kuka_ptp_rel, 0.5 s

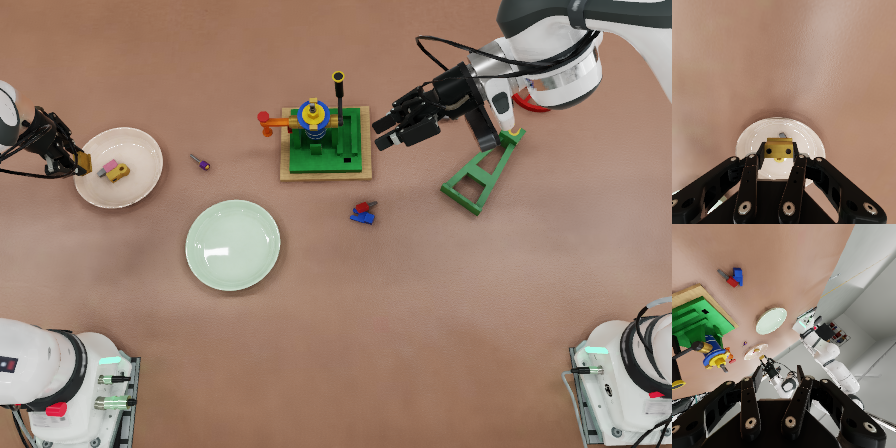R joints 17 3 16 -132 82 118 89, 352 -55 283, -29 86 -41, -82 0 57, 60. L joints -11 2 18 -150 -19 150 -80, 421 568 78, 0 -16 -99, 97 24 -3, 45. Camera -66 13 1039, 33 1 -94, -2 -100 -2

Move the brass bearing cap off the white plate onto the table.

R: GRIP(59.6)
L: PTP_REL {A1 -0.13, A2 0.17, A3 -0.02, A4 0.33, A5 0.17, A6 -0.05, A7 0.04}
L: GRIP(5.0)
